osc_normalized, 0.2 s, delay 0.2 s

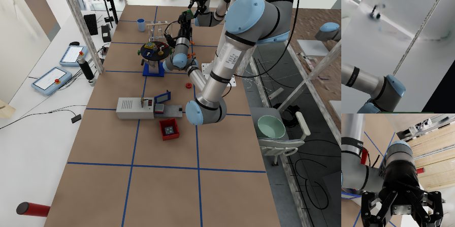R 275 43 528, 53 69 -49, 51 20 83, 72. L 303 53 507, -12 -94 31, 50 21 84, 56. Camera 377 1107 1048, 1 -55 -83, -100 -3 1

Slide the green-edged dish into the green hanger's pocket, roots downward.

[0.000, 0.000, 0.000, -0.008, 0.001, -0.001, 0.26, 0.000, 0.000, 0.000, 0.000, 0.000, 0.000, 0.63]
